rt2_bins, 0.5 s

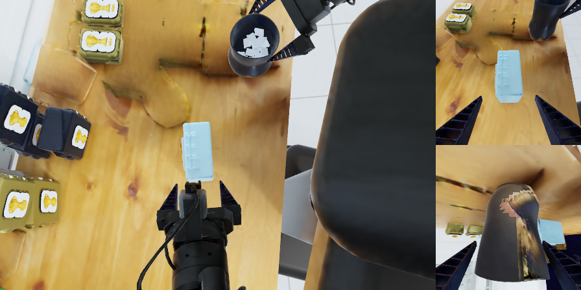R 193 -328 100, 57 48 -67, -65 76 0, 102. L 242 14 135, 24 -75 -62, -95 -31 0, 84. Camera 197 41 873, 4 -15 -99, -97 -24 0

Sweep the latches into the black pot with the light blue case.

0 109 111 150 128 128 128 0 128 128 128 128 128 128 47
